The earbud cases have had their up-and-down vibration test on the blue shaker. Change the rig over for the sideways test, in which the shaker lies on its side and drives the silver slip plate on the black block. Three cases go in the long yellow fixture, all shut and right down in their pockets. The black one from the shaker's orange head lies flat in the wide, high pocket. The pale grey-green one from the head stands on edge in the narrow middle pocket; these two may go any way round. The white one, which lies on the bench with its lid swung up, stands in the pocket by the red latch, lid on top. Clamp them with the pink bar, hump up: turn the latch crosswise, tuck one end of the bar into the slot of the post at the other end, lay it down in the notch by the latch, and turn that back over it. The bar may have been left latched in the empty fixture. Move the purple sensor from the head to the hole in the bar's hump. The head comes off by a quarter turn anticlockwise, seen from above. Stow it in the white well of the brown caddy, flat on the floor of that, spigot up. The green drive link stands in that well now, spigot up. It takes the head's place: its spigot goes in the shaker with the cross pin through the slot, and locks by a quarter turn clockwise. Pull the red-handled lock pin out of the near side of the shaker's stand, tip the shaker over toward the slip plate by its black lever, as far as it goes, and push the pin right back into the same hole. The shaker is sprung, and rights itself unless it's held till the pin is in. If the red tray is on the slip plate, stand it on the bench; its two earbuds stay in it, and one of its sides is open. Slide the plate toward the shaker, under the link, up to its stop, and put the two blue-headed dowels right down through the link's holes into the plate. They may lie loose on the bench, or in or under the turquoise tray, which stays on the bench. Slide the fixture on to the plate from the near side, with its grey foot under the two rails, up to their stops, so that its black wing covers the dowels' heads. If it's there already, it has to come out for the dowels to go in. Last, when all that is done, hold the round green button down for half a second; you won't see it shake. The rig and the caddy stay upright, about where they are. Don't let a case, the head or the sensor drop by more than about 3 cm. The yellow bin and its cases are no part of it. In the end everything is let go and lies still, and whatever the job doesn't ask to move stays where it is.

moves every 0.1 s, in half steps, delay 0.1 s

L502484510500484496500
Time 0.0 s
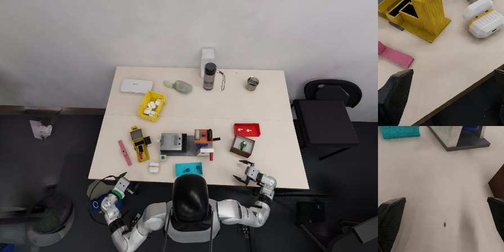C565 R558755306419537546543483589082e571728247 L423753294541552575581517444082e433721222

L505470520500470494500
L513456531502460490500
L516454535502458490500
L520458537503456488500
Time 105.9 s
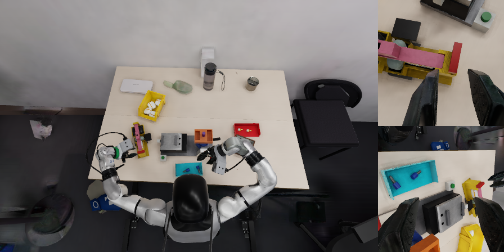C565 R510709302436574478423437510056e570681282 L427739324558577528544500410029e423702270

L496502498
hold
hold
hold
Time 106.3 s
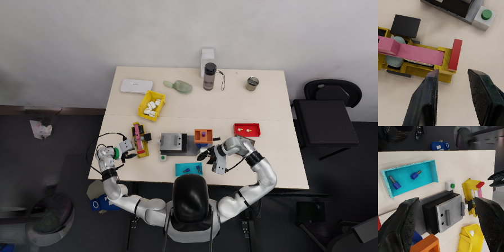C565 R510709302436574478423437510056e570681282 L426739323557577528544500410029e423702271

hold
L510510504500514500500
L518520507500524500500
L514522505500524502500
L510522496498520500500
L512524497498516500500
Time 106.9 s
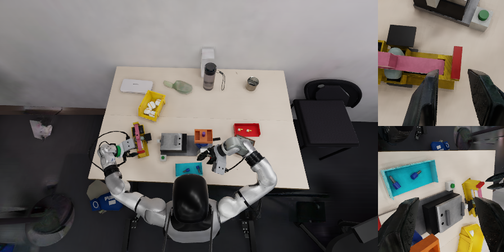C565 R510709302436574478423437510056e570681282 L429741325560577522533501406029e425702275

L514522499498514500500
L512518501498512500500
L510512502500510498500
L510512502500506498500
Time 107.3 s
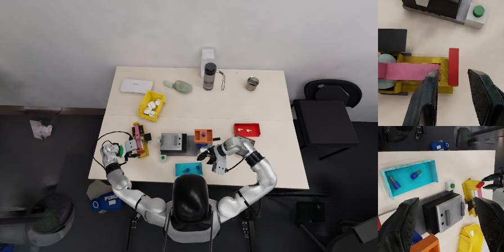C565 R510709302436574478423437510056e570681282 L431744325562577517526501404029e427702278

L510512502
L508508504
L506504504
L504500504
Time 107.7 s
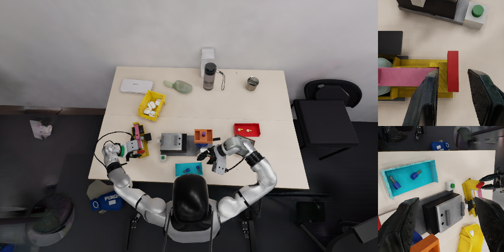C565 R510709302436574478423437510056e570681282 L432746325562577516525500403029e428703279

L502498502500500500478
L502500502500502500478
L504500502500502500489
hold
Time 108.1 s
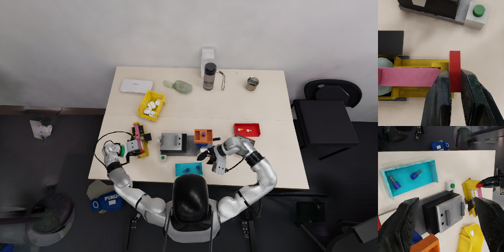C565 R510709302436574478423437510056e570681282 L432746325562577516525500403010e428703280

hold
hold
L500500502500500500504
L500500500
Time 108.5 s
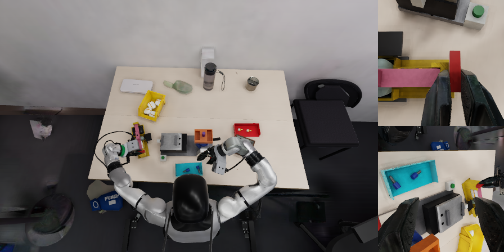C565 R510709302436574478423437510056e570681282 L432746325562577516524500403010e428703280

hold
hold
hold
L498500502500484500500
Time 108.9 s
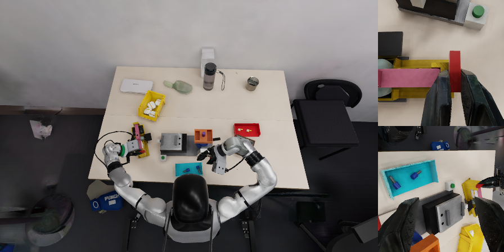C565 R510709302436574478423437510056e570681282 L432746325562577516525500403010e427702278

L498500502500468500500
L506500502500462498500
L514500505500462498500
L512500507500460498500
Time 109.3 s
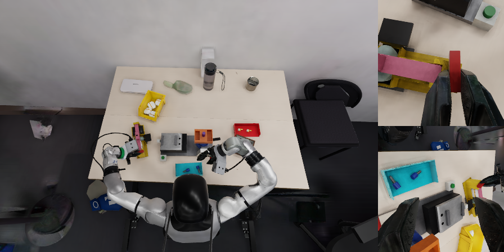C565 R510709302436574478423437510056e570681282 L431746325557577529545500411010e423697271

L508502506500458498500
L508502506500458498500
L506500504500458498500
L506502504500458498500
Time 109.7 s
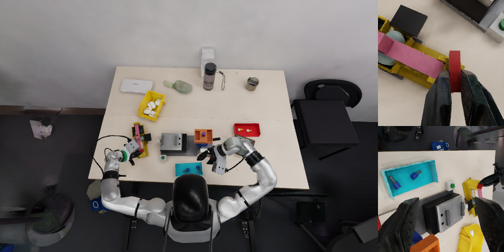C565 R510709302436574478423437510056e570681282 L431746326547577543567500426010e421693265

L504502504500460498500
L502502502500458498500
L502500502498458500500
L502500502498458500500
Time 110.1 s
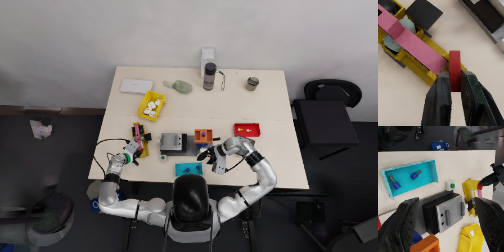C565 R510709302436574478423437510056e570681282 L431746326535577554584500446010e421690261

L500500500498458500500
L500500500500458500500
L500500500500458500500
L500500500500458500500
